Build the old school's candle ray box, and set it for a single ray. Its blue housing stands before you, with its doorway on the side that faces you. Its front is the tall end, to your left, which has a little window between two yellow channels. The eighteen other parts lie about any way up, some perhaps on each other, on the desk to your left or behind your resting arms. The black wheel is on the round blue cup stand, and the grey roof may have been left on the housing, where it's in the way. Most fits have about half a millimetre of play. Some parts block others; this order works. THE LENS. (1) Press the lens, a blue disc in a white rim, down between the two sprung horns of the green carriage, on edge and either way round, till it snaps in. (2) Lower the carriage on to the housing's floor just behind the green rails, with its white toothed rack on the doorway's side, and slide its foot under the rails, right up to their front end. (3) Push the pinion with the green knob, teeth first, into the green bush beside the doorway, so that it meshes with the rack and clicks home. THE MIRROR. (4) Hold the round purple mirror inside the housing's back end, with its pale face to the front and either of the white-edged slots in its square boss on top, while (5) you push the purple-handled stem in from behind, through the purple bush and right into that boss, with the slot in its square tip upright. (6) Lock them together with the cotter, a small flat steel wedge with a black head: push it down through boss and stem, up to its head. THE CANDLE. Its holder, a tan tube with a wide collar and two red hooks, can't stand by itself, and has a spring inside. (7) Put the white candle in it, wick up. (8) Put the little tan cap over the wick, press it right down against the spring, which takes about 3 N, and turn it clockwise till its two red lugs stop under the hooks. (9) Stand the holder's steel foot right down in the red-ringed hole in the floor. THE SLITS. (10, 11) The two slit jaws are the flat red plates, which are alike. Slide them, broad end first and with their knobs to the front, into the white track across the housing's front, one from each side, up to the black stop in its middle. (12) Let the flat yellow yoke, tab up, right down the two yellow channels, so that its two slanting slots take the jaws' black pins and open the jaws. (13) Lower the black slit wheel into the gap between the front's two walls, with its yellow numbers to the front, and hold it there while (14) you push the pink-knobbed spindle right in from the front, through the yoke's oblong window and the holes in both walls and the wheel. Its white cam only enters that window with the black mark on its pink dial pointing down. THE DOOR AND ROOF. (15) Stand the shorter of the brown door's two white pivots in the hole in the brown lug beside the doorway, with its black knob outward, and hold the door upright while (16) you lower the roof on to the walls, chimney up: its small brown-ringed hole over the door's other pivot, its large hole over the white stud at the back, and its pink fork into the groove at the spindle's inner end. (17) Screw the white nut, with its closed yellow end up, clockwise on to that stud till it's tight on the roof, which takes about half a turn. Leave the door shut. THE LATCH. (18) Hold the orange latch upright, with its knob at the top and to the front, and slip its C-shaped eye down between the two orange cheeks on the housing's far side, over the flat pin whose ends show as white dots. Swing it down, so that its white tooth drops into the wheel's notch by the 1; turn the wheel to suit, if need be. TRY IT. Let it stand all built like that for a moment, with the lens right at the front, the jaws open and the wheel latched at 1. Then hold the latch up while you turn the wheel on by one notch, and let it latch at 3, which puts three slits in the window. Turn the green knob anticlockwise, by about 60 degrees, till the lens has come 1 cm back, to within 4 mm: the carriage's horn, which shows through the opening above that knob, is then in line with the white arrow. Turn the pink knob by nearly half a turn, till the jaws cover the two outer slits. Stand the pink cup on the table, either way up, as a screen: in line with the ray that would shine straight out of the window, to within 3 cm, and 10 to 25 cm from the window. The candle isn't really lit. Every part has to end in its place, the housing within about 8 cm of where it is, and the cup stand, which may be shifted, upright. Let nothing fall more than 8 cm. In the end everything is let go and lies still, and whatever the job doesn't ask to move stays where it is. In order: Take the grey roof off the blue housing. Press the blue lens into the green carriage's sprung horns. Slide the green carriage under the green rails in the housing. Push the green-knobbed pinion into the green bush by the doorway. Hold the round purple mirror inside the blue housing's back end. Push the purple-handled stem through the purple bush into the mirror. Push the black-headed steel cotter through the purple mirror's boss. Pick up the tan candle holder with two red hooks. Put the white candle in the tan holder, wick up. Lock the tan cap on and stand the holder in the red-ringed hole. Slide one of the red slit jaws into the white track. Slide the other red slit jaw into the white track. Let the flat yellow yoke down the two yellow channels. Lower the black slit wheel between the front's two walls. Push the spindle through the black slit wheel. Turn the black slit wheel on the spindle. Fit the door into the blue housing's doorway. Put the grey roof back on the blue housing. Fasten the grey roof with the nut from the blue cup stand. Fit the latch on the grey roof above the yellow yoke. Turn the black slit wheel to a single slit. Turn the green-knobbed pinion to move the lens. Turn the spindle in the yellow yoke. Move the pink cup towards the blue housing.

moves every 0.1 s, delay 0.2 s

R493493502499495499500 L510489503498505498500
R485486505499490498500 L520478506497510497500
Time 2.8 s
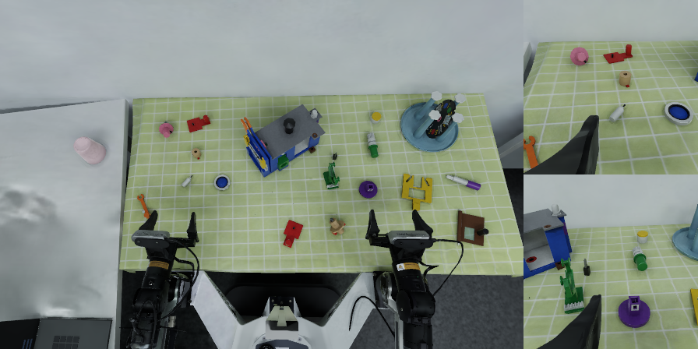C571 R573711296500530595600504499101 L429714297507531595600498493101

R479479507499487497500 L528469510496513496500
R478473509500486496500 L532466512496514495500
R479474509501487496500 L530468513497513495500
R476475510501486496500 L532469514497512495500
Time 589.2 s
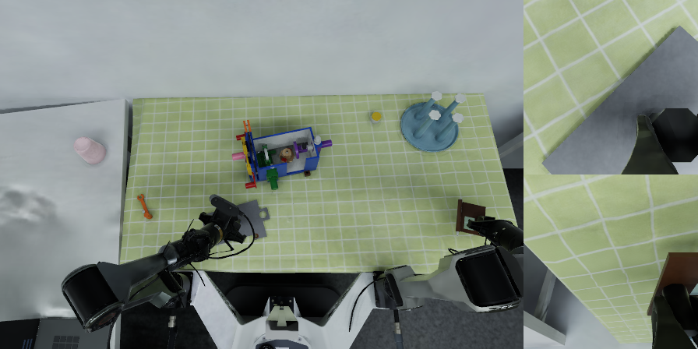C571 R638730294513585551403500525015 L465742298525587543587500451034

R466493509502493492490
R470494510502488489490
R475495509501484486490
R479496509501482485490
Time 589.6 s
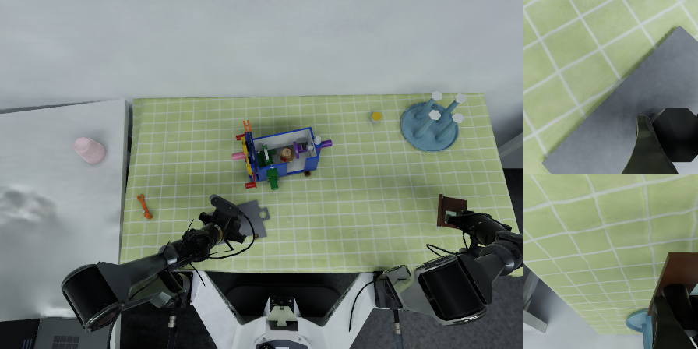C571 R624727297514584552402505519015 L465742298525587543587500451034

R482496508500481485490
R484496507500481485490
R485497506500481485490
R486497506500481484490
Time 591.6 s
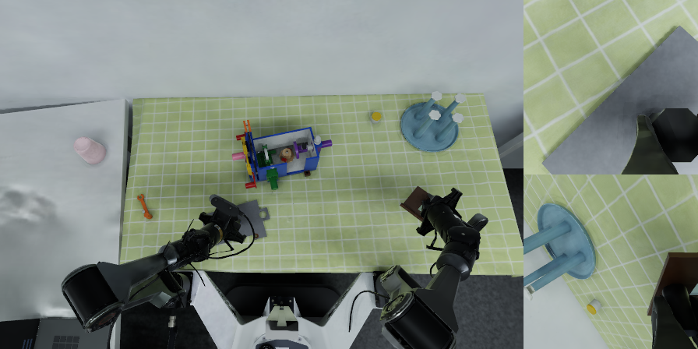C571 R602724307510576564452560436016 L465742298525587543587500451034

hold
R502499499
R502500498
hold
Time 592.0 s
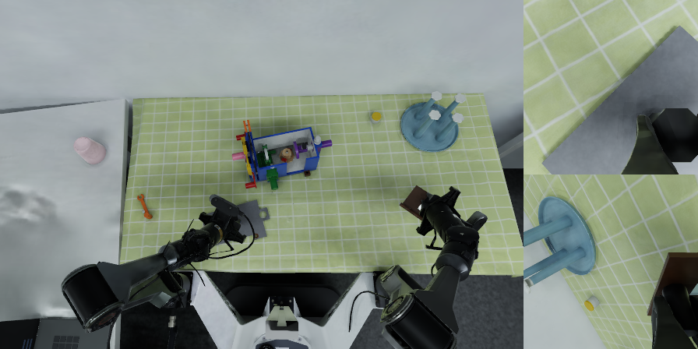C571 R602724307510576565454561436016 L465742298525587543587500451034

hold
hold
hold
hold
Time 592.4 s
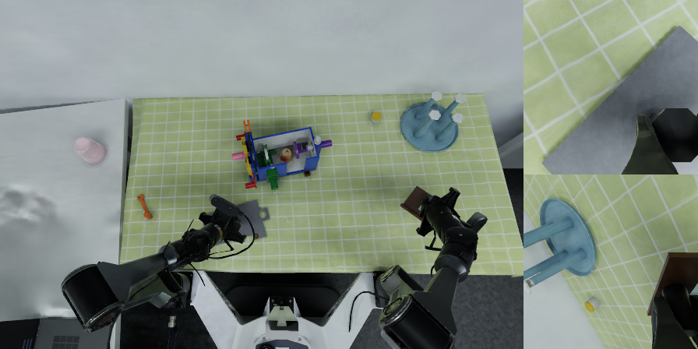C571 R602724307511575565455562436016 L465742298525587543587500451034

hold
R496499502500493495490
R492499503500487490490
R490498503500483486490
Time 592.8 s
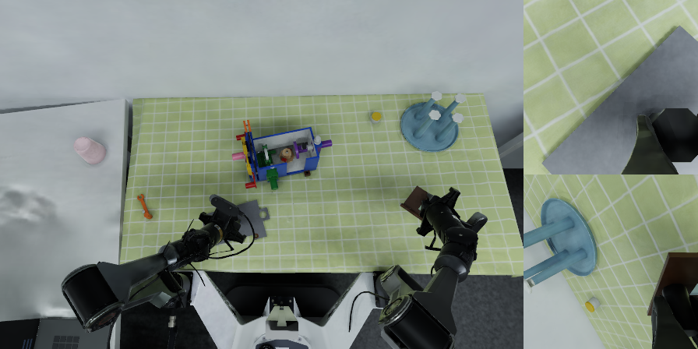C571 R602724307512575565456562436016 L465742298525587543587500451034

R489498503500481485490
R489498504500481485490
R489499504500481485490
R489499503500481484490 L500497500
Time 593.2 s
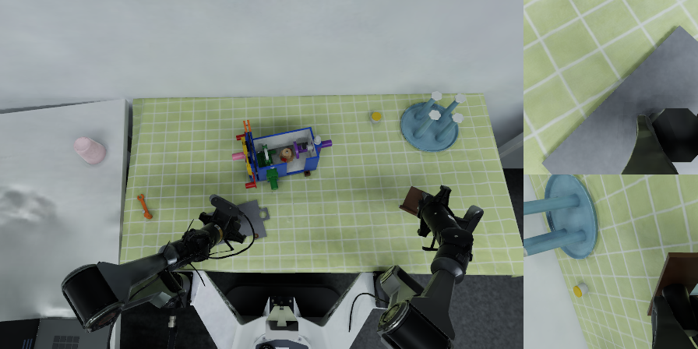C571 R599723308510574567478567429016 L465742298525587543587500451034

R490499503500481484490 L500494500
R490498503500481484490 L501491500
R490498503500481484490 L501488500
R490498503500481484490 L502482502
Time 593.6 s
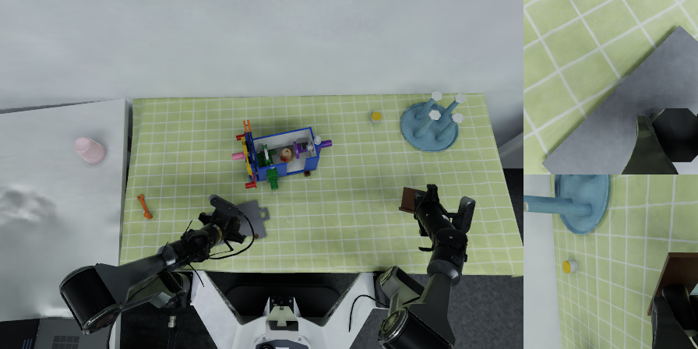C571 R595723309508572569505569427016 L465741298525587543587499451034

R490498503501481484490 L502478503
R490498503501482484490 L502469506501504503490
R490499503501482485490 L501462509502506505490
R493499502501487489490 L500469507502506505490
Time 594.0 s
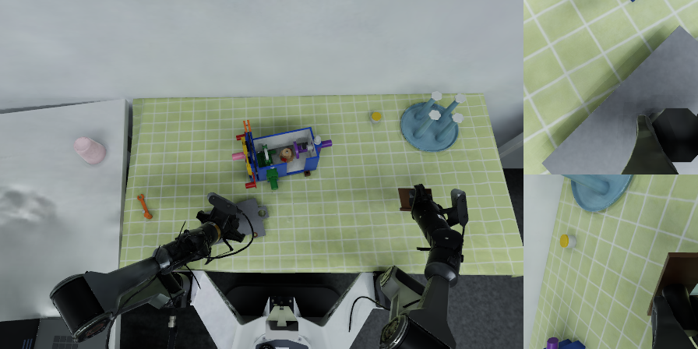C571 R592722310506571570533565432016 L465735298524587544587500451034

R493499502501487488490 L500468508502510507490
R491499502501485487490 L500465509501514510490
R493499502501488490490 L501472507501513508490
R493499502501487489490 L502470508501515508490
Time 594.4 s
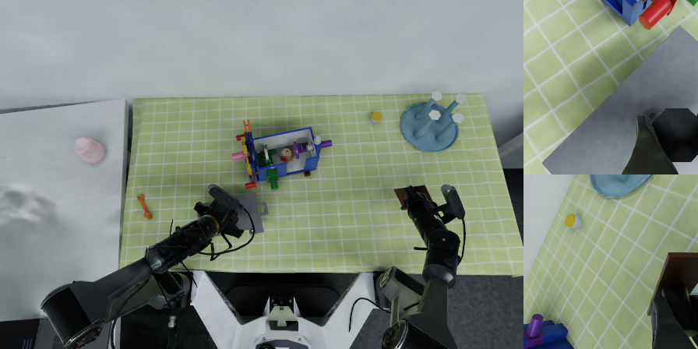C571 R589722311504570572553560439016 L465725301522587543583507444034

R491498502501486487490 L501467510501516508490
R490499502501485486490 L503462516499512504490
R491499502501485487490 L504461520497506500490
R493500502501487488490 L505466521495501497490
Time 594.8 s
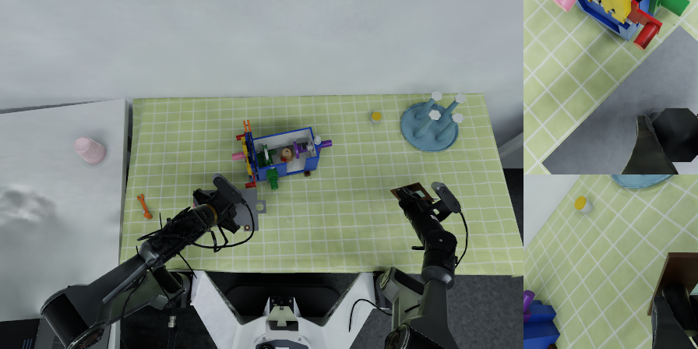C571 R587722312502568573569552449016 L465714304520589541571515432034

R491499502501486487490 L504471523494493493490
R489499502502484486490 L504475525494488490490
R489499503502482484490 L503480526494484488490
R488499503502481483490 L503482526494482487490
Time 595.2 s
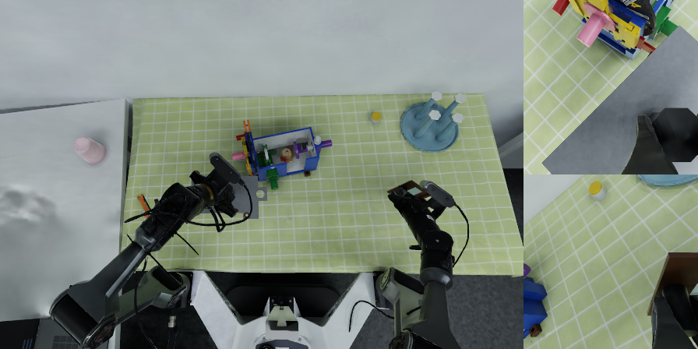C571 R584722312500568574583541462016 L466702311523590537573509432034

R488499503502482483490 L502486525494482487490
R487500503502482484490 L501487524495482487490
R487500503502482484490 L500488525495482487490
R486500504502482484490 L500487526495482487490
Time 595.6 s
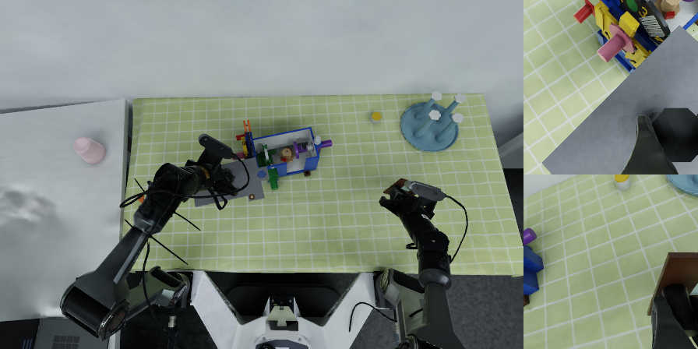C571 R580721313497567575595525482016 L466697319527589536585495448034

R485501504502482483490 L500486530495481487490
R485502504502482483490 L500485533495480486490
R485503504502483485490 L503484538496482487490
R485503505502484486490 L506483541497484487490
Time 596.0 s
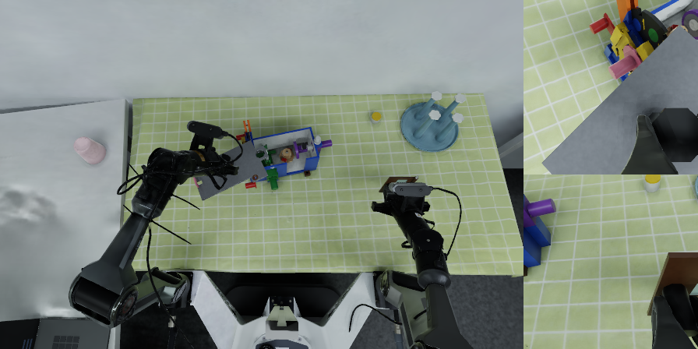C571 R575721314494565576600506503016 L466693327531588537593481468034

R488503504501488489490 L506486536497487490490
R486504505500489490490 L514489534499493494490
R484505506500489490490 L522492533500499498490
R482505507500488490490 L527493534
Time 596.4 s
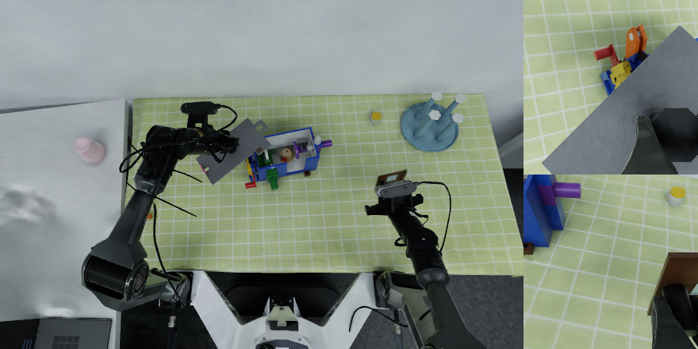C571 R570721316491564576597490520016 L468689339534585539594469485034

R475505511500489491490 L534496527503506503490
R467503514498491492490 L538499521505510506490
R475501512500495495490 L527500512504508505490
R488500509503499499490 L513500507503505503490
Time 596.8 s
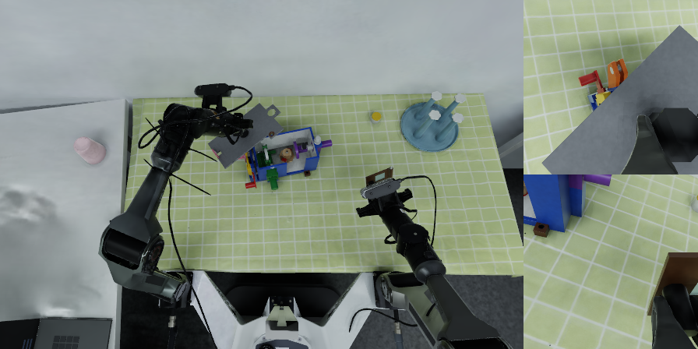C571 R563723317488567574592480533016 L477687349534586539594470482034

R488501510503499500490 L513499508503505503490
R474503512503499502490 L522500509504508505490
R463504514503500504490 L532502509506511507490
R457503516503503506490 L537504506506513508490
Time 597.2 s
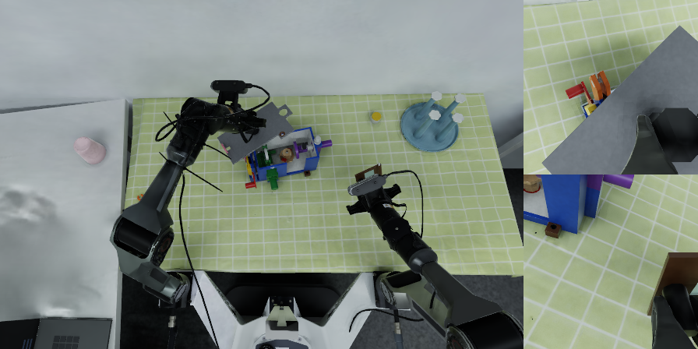C571 R557725319488568572590477537016 L483688351533586538594475475034

R471499513503504505490 L526502505505509506490
R470498510504505506490 L525503504505509506490
R465500508504505508490 L529505503506510507490
R457500508505505510490 L535507503508512508490
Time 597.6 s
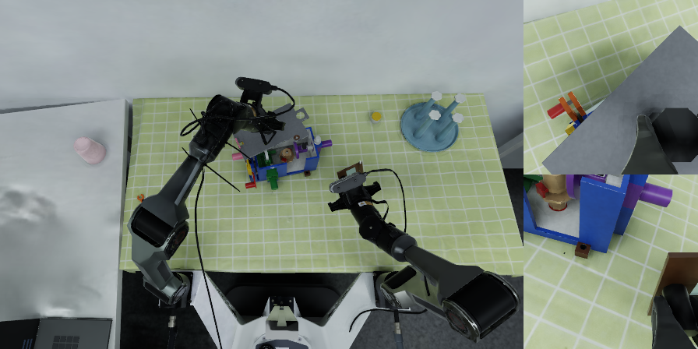C571 R546727323486566574591480536016 L494690352531587538591483463034

R469499507504504508490 L527506502506509505490
R468498505505503508490 L522508501505508504490
R463499503505502508490 L522509502506507504490
R455499501506502510490 L525511503507508504490
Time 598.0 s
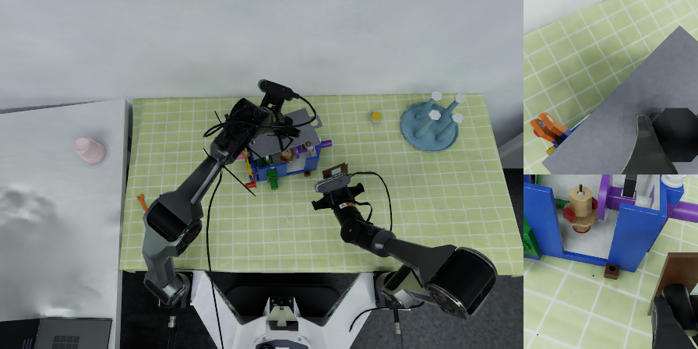C571 R535729324484563576594485532016 L503694351529588538588492453034

R467497502505502508490 L521507503506507503490
R468498502505501509490 L513507503505505501490
R467500501505500509490 L507507503505503500490
R465500500506500509490 L504508503504502500490
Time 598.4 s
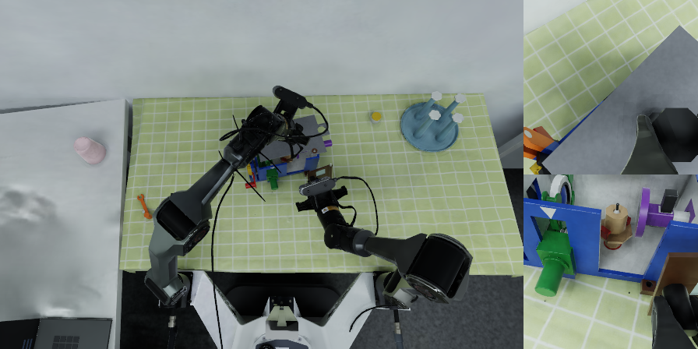C571 R524729324481558579595490530016 L509699350527588539585498447034

R471498501505499507490 L504505502503502500490
R477499506504499506490 L502503503503502499490
R480500509503499505490 L502502504504501498490
R481501510503499505490 L501502504504501498490
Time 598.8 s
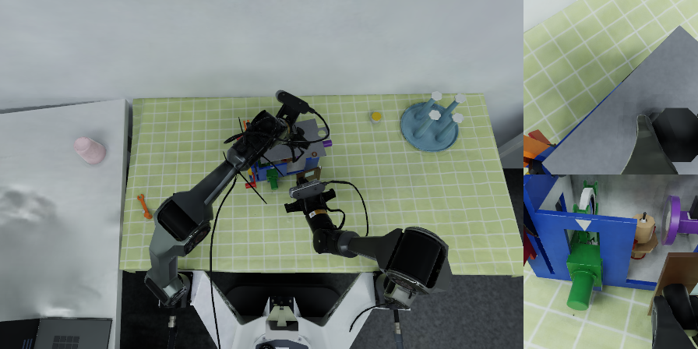C571 R516731323477553582596496529016 L509703349526588539584500445034

R483501509503499504490 L500500505503501498490
R488499507503499503490 L501497505503501498490
R491499508502499502490 L501497505503500498490
R493499509 L501499504503500498490
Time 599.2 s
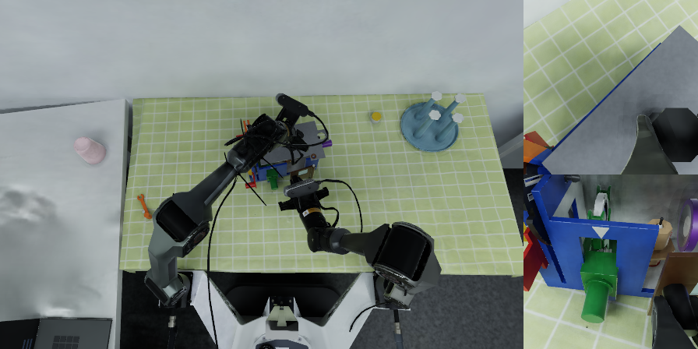C571 R511732325475551582595498530016 L509706349526588539583500445034

R494500511 L500500504503500498490
R494501512 L499501505503501498490
R494501510 L499499505503500498490
R494500507 L500497505503500498490
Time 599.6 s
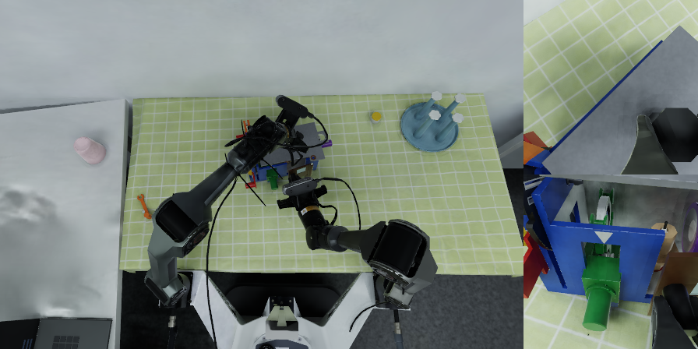C571 R510733327475550583595498530016 L509707349526588539583500445034

R495499505 L501494505503500498490
R495499504 L501493505503500498490
R496499504 L501493505503500498490
R496500503 L501493505503500498490
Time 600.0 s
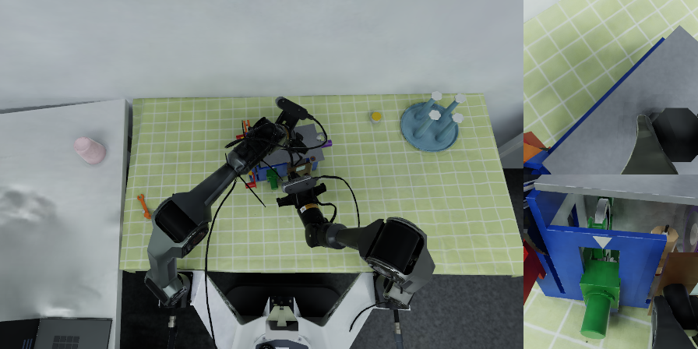C571 R510733329475550583595498530016 L509709349526588539583500445034

R497500502 L500494505503500498490
R498500501 L500496503
L500499502
hold
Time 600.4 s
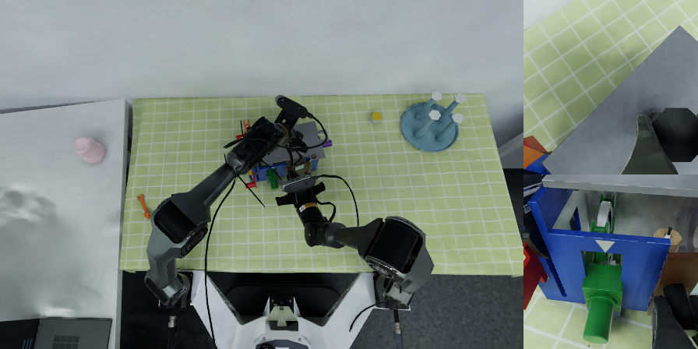C571 R509733329474549583595499531016 L509707350527587541583500445034

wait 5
R500501500
hold
R499502500
R500502500501500501490
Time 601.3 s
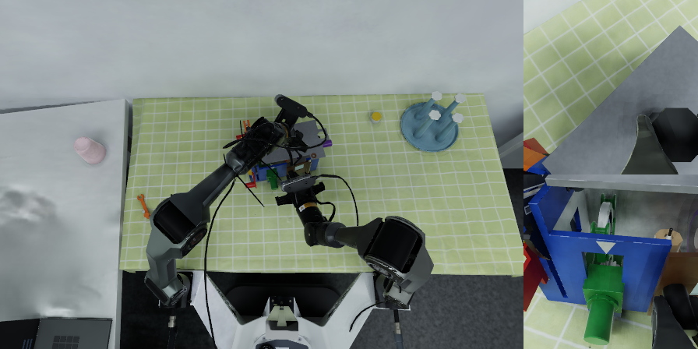C571 R509733329474549583595499531016 L509707350528587542583500445034

R500502500
R500501500
R501501500501501500490
R502501500
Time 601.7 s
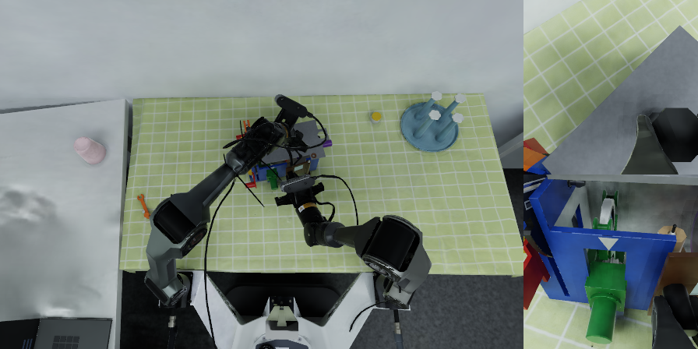C571 R508734329473549583595500531016 L509707350528587542583500445034

R502502500
R502502501499501500490
R502502501
R501502501
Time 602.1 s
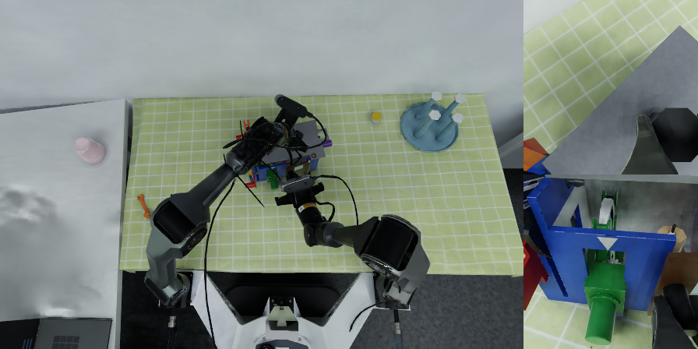C571 R508734330473549583595500531016 L509707350528587542583500445034

R500502500
R500502499500500500490
R500502499
R500502499
R500502499
hold
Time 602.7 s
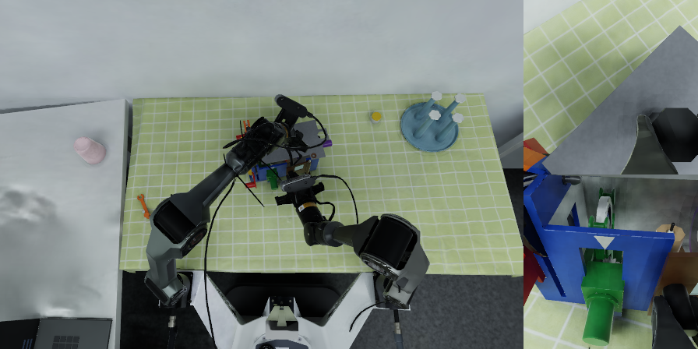C571 R509735330474549583595500530016 L509707350528587542583500445034

hold
hold
L498501500
R499501500500501499490 L497503499
R499501500499502499490 L496504499
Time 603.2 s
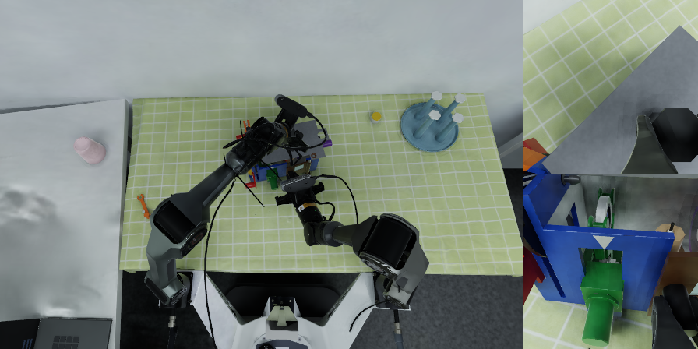C571 R509735330474549583595500530016 L509707350528587542583500445034

R500501501 L496502499
R500501501499502499490 L497501500
R499501501499502499490 L498501500
R499501501499503499490 L499502500
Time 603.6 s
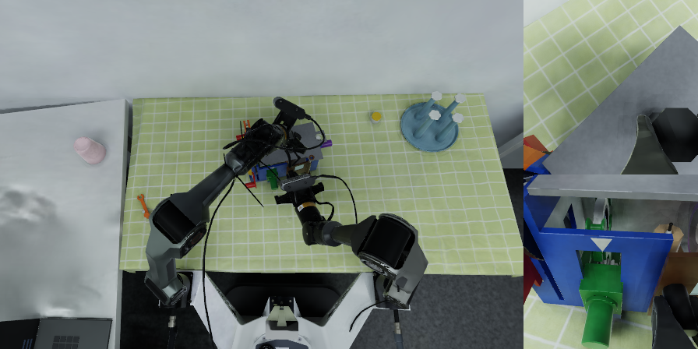C571 R509735330475549583596501528016 L508710350527587541583500445034

R499501501499503499490 L500502500
L500502500
L500503499
hold
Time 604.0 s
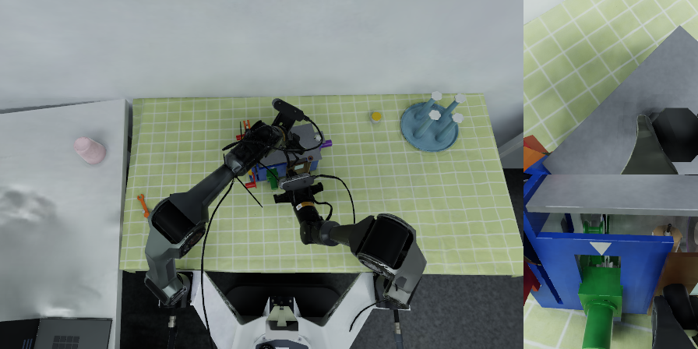C571 R509735331478550584597501525016 L507712350527587541584500445034

hold
L500496500
L500495500
L500496500
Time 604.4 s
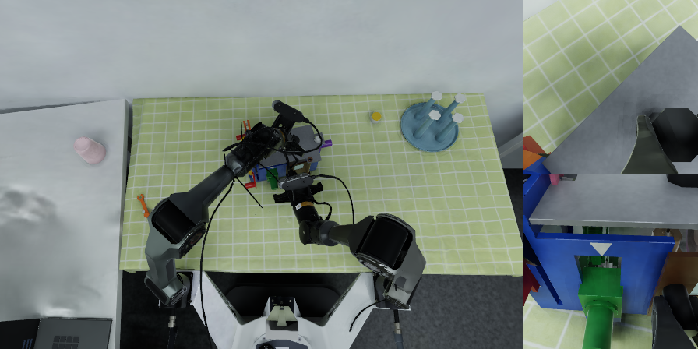C571 R508735331478550584597500525016 L507713350527587541583500445034

L500497500
hold
hold
hold
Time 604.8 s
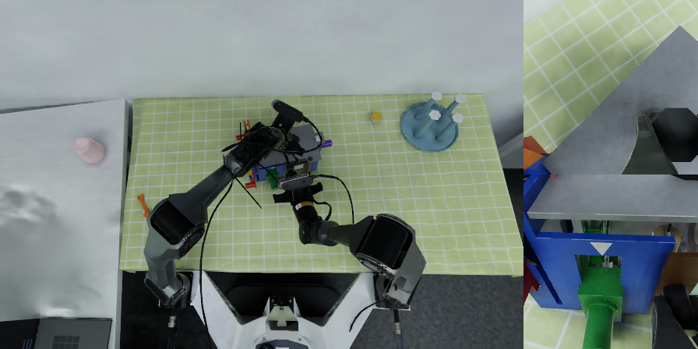C571 R508735331479550584597500525016 L507712350528587542583500445034

L500501500
L500503500499501500490
L500504500
L500505500
L501506500
L501508499
L502508499
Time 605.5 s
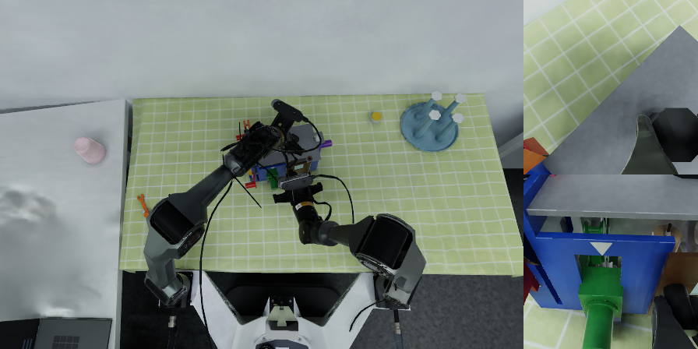C571 R508735331479550584597500525016 L507712350528587542583500444034

L502509498
L502508498
L501508499
L501508499
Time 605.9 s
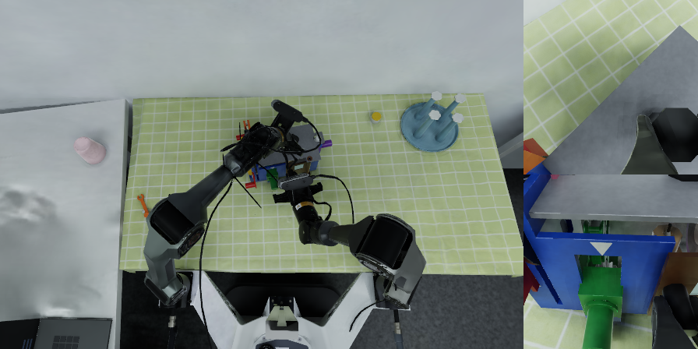C571 R508735331479550584597500525016 L507713350528586542583500444034

L501508499
L501508499
L502507499
L501506499
L501505499
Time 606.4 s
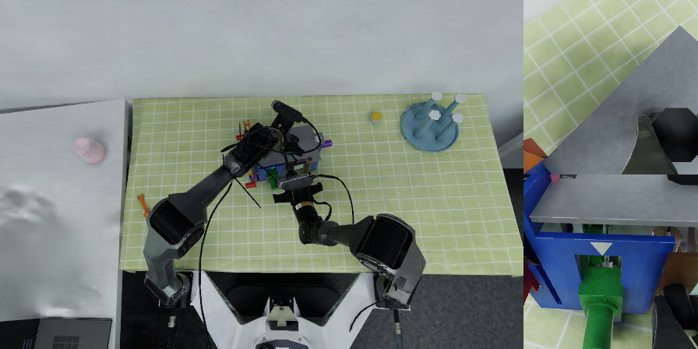C571 R508735331479550584597500525016 L507713350528586542583500444034

L500504500
L500504500
L500504500
L500503500
hold
L500502500
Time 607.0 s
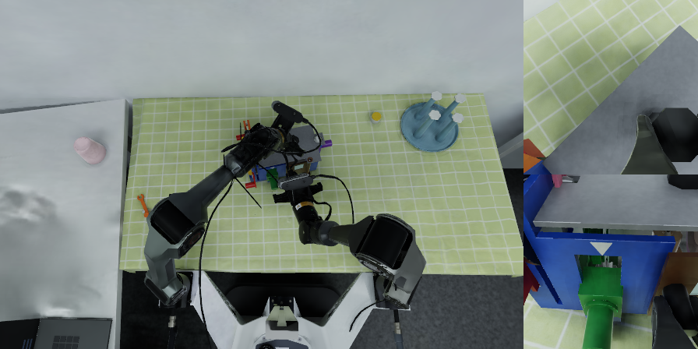C571 R508735331479550584597500525016 L507714350528587541583499444034

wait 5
L500503500
L500504500
L499505500
L499506500
L500506500
L500506500
L500506500
L500506500
L500506500
L500506500
L500506500
L500506500
L500506500
L500506500
L500506500
L500506500
L500506500
L500504499
L499502499
L499501499
L498500499
L499502499
L499503499
L499504499
L499505499
L499506499
L499507499
L500507499
L500503500
L500503500
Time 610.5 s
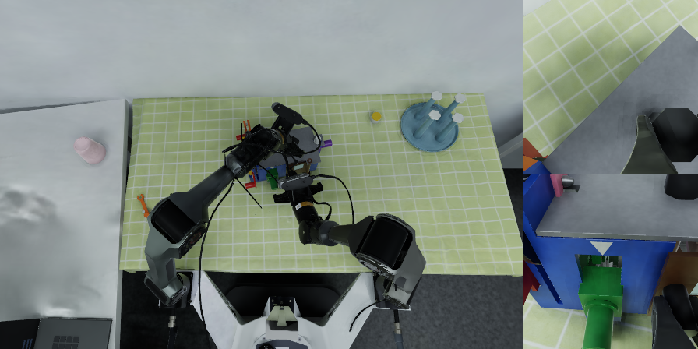C571 R508735331479550584597500525016 L507716350528587541583499444034

L500503500
L500503500
L499503500
L500503500
L500503500
L500502500
L500502500
L500503500
L500503500
L500502500
L500502500
L500502500
R500500501500502500490 L500503499
R499500502500503500490 L500502500
R499499502500504500490 L500502500
R499499502500505500490 L500502500
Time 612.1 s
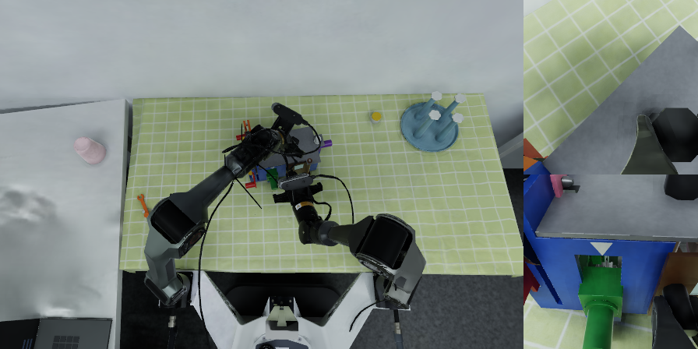C571 R508735331479550584597500524016 L507716350528587541583499444034

R499500502500503500490 L500503500
L500502500
L500502500
L500502500
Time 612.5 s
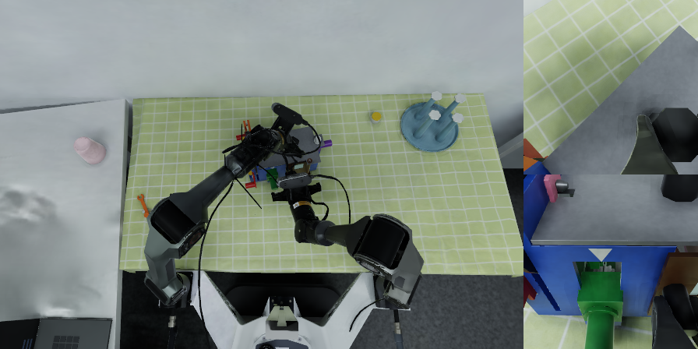C571 R508735332483551584598500520016 L507716350528587541583499444034

L500502500
L500502500
L500502500
L500502500
L500502500
L500502500
L500502500
L500502500
L500502500
L500501499
R501500500 L501501499
R501500500500500500514 L501501499500500500514
R501500500500500500512 L500501499500500500514
R500500500500500500508 L499500500500500500509
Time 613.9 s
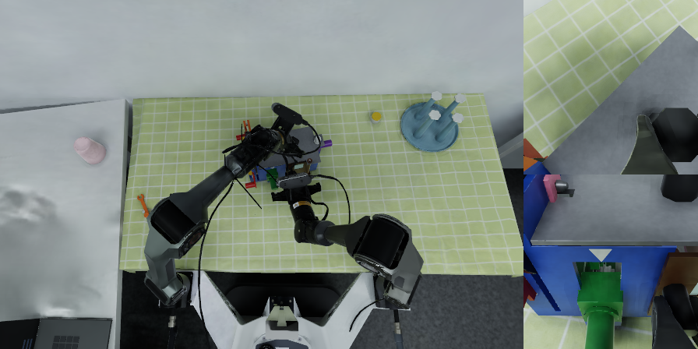C571 R508735332483551584598500520017 L507716350528587541583499444036

R500497500 L499493499
R500497500 L499489500
R500497501 L499489500
R501496498 L498487498
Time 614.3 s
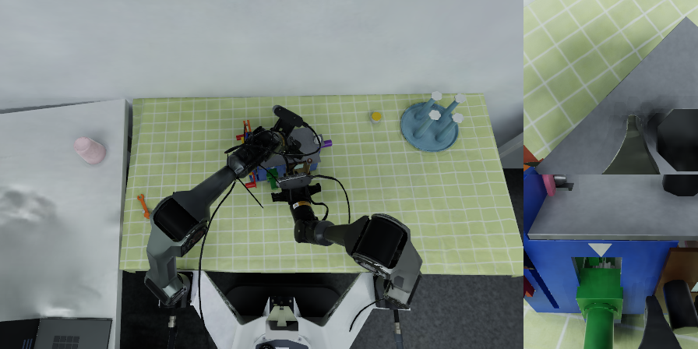C571 R508736331483551584598499520026 L507719350527588540583500444047

R501494494 L498486496
R502492489 L496485494
R504491486 L494485492
R506493489 L495489493
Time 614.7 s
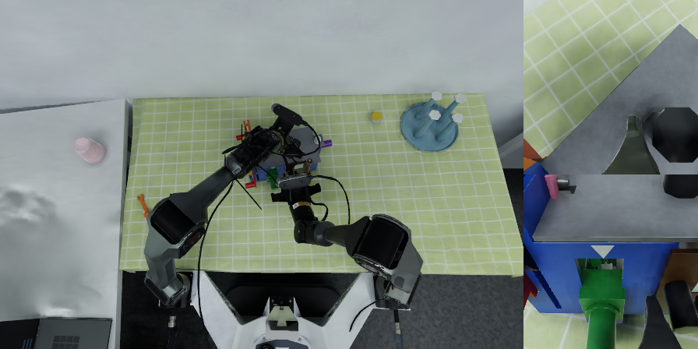C571 R508735331483551584598501520026 L507716350528587541583499444047

R507493490 L496490493
R507493491 L496492493
R506493491 L496493493
R506494492 L497493493
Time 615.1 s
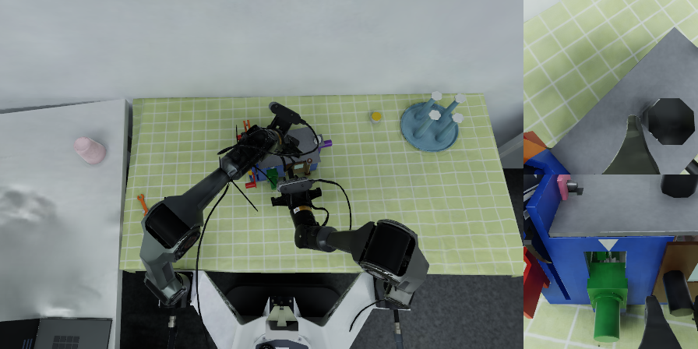C571 R508733327482552584598502520026 L506712348529586542583499444047

R506494492 L497493493
R506494492 L497493493
R506495494 L498494494
R506496496 L499496495
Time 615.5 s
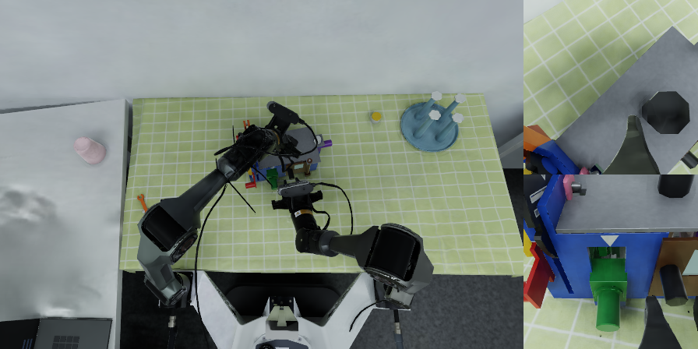C571 R508732324482551584598502520026 L505709347528586542583499445047

R505497498 L500498496
R505498499 L501499496
R504498499 L501499497
R504498500 L501499497
